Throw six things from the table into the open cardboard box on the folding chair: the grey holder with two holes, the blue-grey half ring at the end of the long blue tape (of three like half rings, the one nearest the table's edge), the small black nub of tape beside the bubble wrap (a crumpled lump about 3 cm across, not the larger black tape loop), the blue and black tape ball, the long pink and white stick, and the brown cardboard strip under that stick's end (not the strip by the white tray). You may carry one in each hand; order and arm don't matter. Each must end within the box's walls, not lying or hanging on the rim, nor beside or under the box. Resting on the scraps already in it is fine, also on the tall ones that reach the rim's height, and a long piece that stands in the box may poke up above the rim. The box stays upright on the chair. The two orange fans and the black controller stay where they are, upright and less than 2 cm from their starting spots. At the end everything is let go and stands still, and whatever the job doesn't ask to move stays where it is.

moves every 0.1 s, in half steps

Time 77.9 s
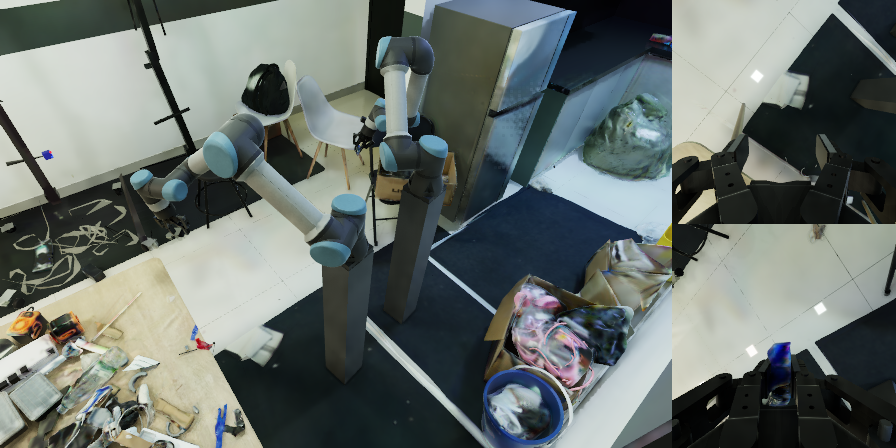C545 R537799703460592497592540501013 L343781521517598506596484475060

R610534608506510478490 L411522408498520514500
R610534608506510481490 L412522406498520514500
R609536606506510481490 L412520406498520514500
R610538605506510481490 L412520406497520516500
R610540605506510481490 L412522406497520516500
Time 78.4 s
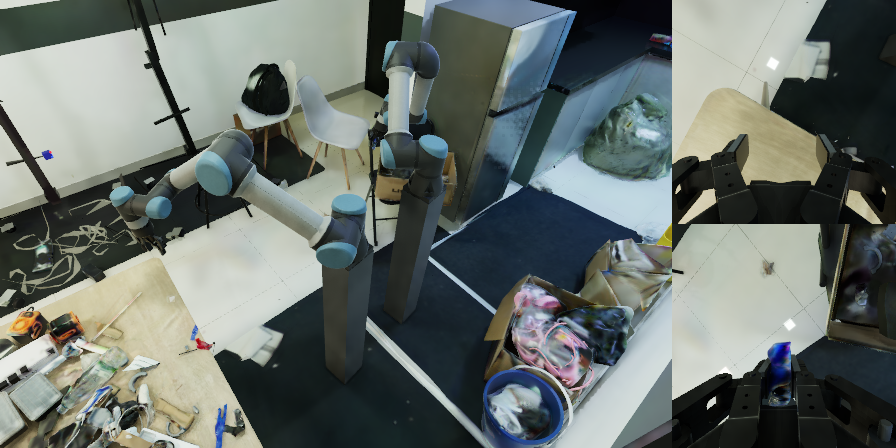C545 R563806729476597505597525495013 L323786500507600502592494460060

R611544603506510481490 L412524406497516513500
R610548605506510481490 L412526406498514511500
R610550602506510481490 L411530408499510507500
R610552599506508484490 L415534409499506504500
R610552599506508484490 L418540412
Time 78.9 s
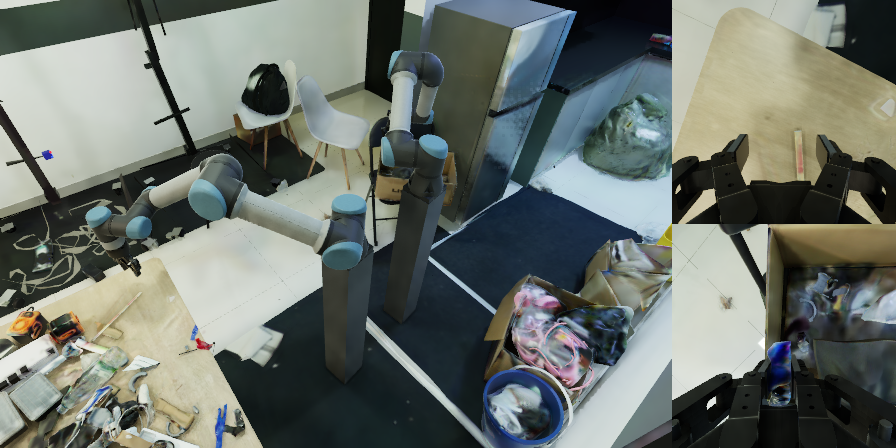C545 R588816753491599512599511488013 L303793480501600501588499452060

R610552599506508484490 L424542417
R599548590508510485490 L436542430
R586544578506508487490 L450538442
R560532553505506491490 L466528460
R541524536502504494490 L475520470
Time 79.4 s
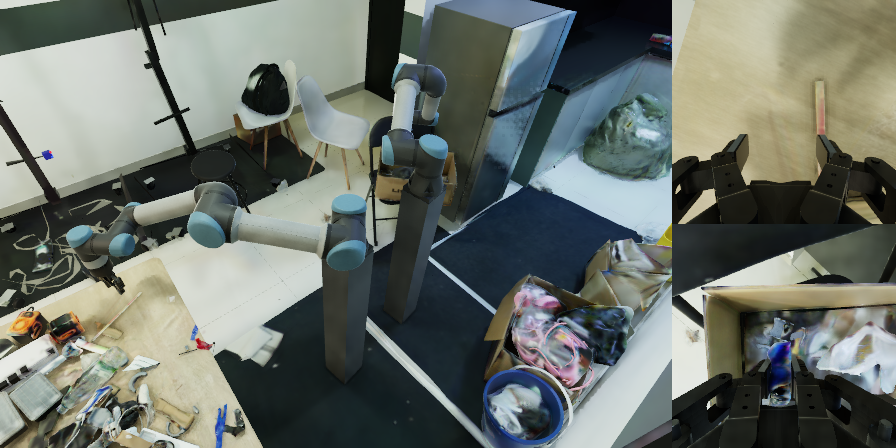C545 R608824771502599517598501482013 L292801468501600500588499452060

R518514513 L489510485
R506510505 L495504490
R497506497 L500498494
R497506497 L497496495
R498506496 L497496495
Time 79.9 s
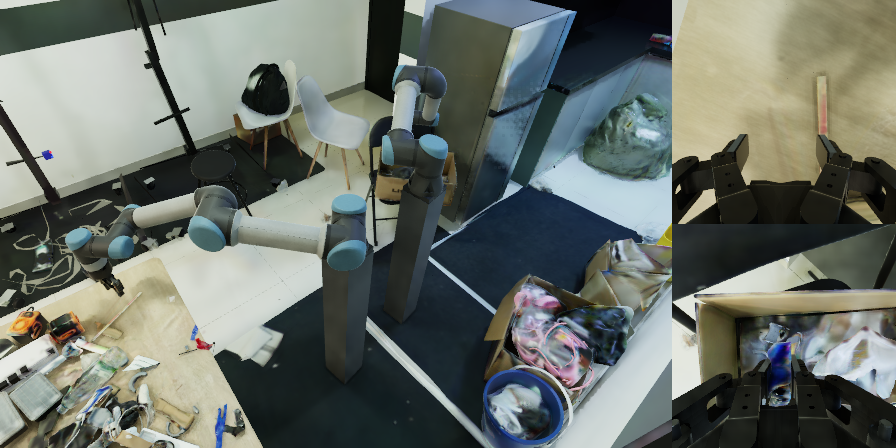C545 R610825773503598518598500481013 L291803467502600500588499452060

R498506496 L495494493
R497504497 L498496496
R498504499 L497496497
hold
L497496500
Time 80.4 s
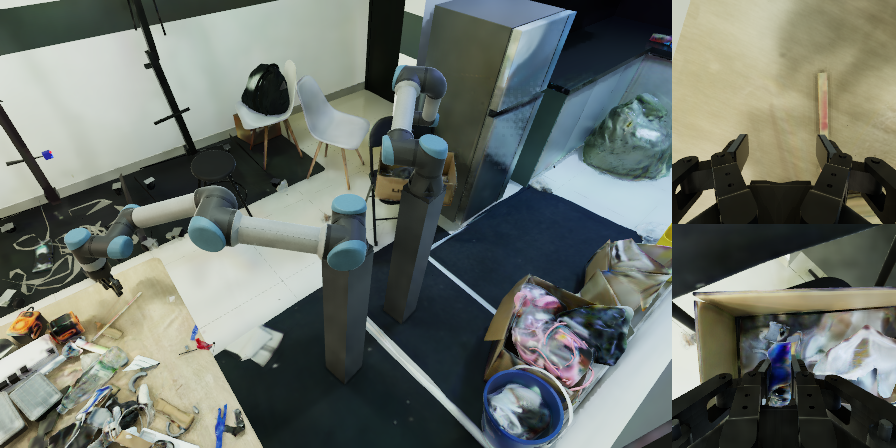C545 R610826773503598517598501481013 L290802466501600500588499452060

hold
hold
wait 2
L502502489
L503504476500498500500
L508512446500494500500
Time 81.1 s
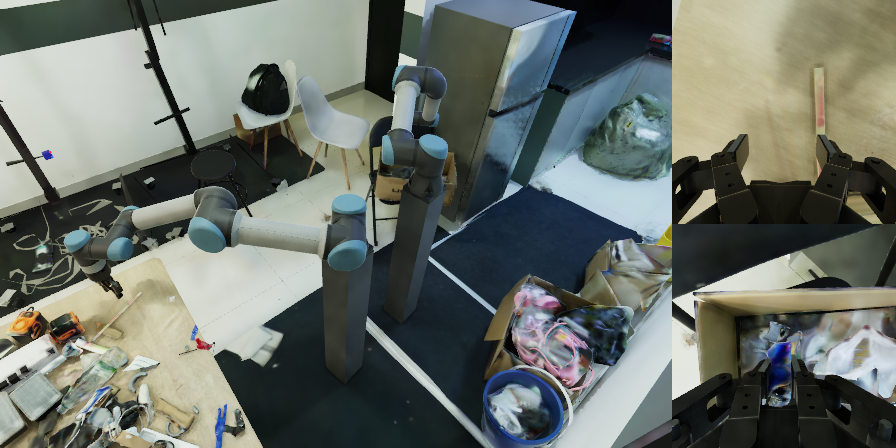C545 R610826773503598517598501481013 L291803463501600500588499453060

L509516426500490500500
L514522411500488500500
L514524411500488500500
L511522433500490500500
L508520451500494500500
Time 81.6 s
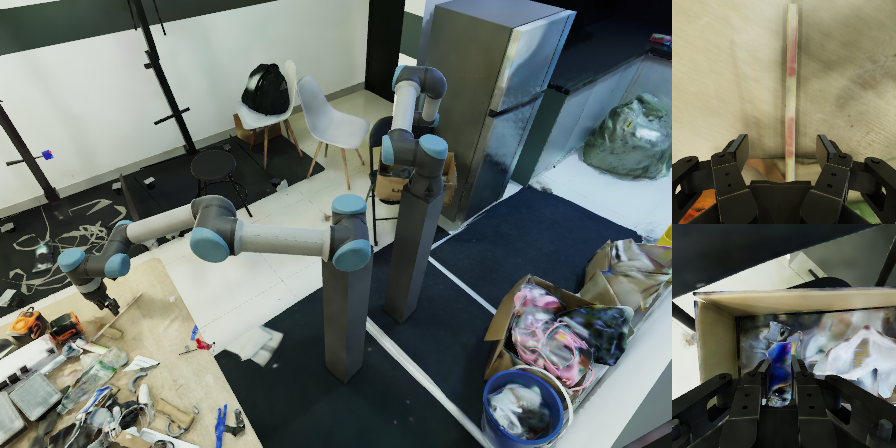C545 R610826773503598517598501481013 L293806446500600500592500460060

L506514478
L504510490
L503506500
L500504500
L502506501
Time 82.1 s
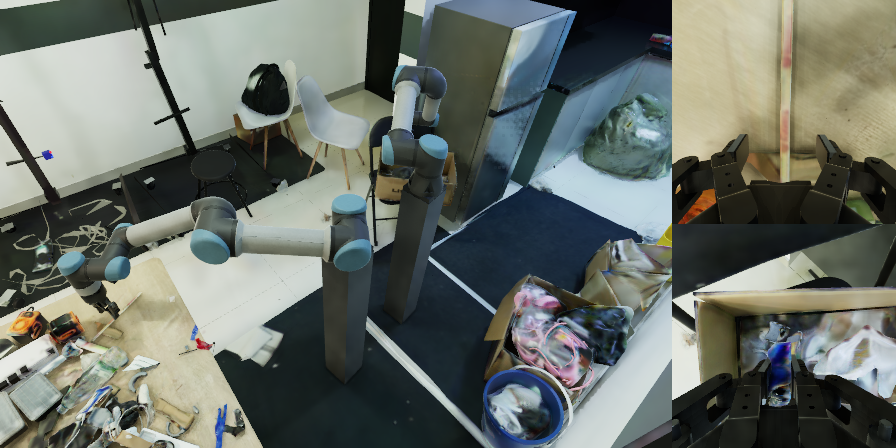C545 R610826773503598517598501481013 L293807444500600500592500461060

L500504500
L502504501
hold
hold
hold
hold
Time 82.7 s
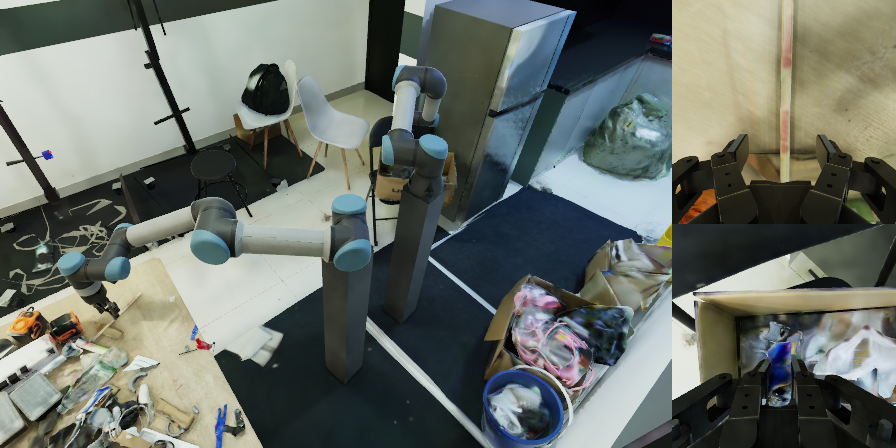C545 R610826773503598517598501481013 L293807444500600500592500461060

R500514500 L505508504501500498470
R499530502 L508514507501502498470
R498566499 L508522507500502500471
R498590499 L506526508500502500487
R498624499 L502520507
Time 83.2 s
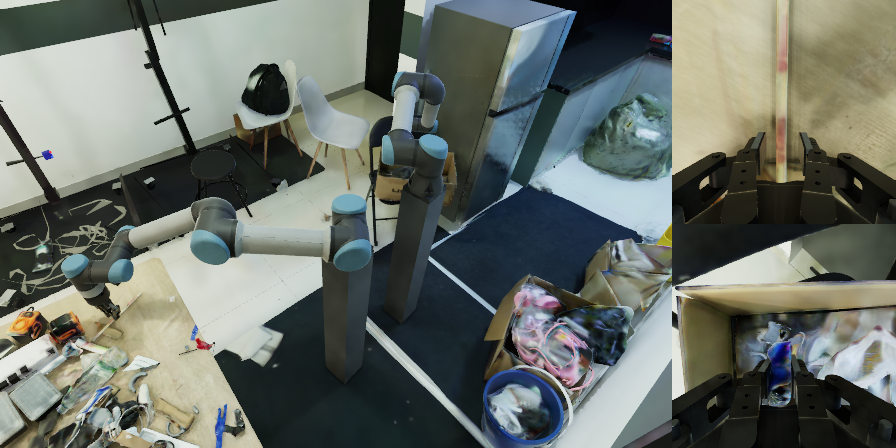C545 R610839773503598517598501481013 L295811444501600501592499460030

R498642499 L502518504
R498646499 L500516503
R500636497 L497516503
R498606499 L497508503
R498582499 L497502503
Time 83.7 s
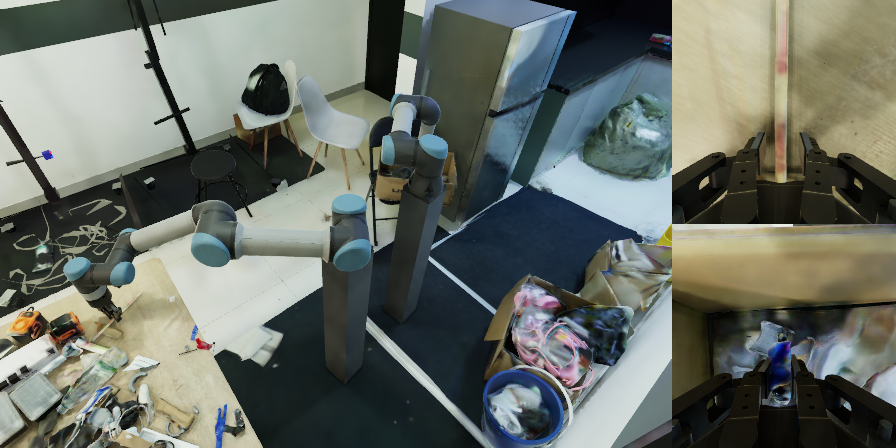C545 R610868773503598517598501481013 L295814444501600501592499460030

R500554500
R500544497 L497498503
R500524497500500500522 L497498503500500500470
R500510497498500499522 L499498502500500500470
R500500500500500500522 L500500503500500500470
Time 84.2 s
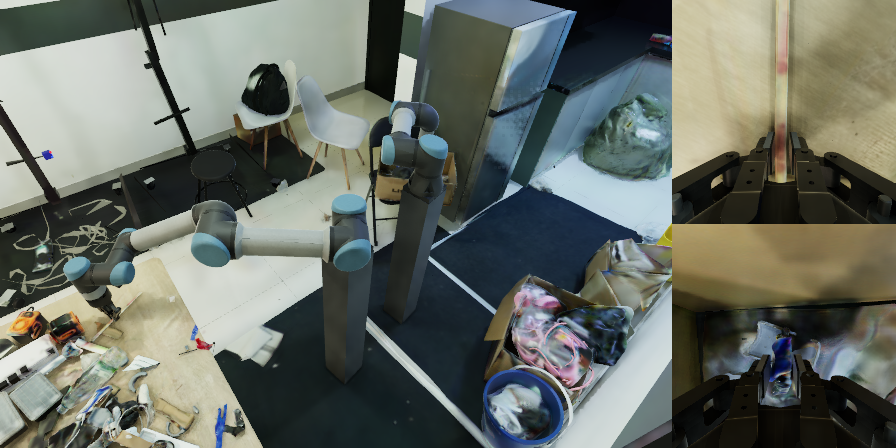C545 R610875773503598517598500482028 L295814445501600501592499460012

R500500500499500502513 L502500501500500500486
L500498500500500500490
L500498500500500500490
L500500500500500500490
hold
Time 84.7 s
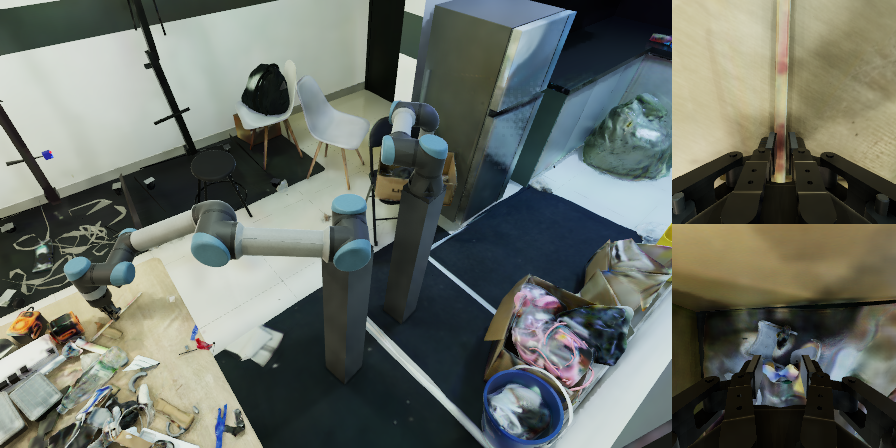C545 R610875773502598517598501482035 L295814445501600501592500460010

hold
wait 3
R500482500 L508496509
R500466500 L515492519
R500422500 L525470532
R500392503 L528448538
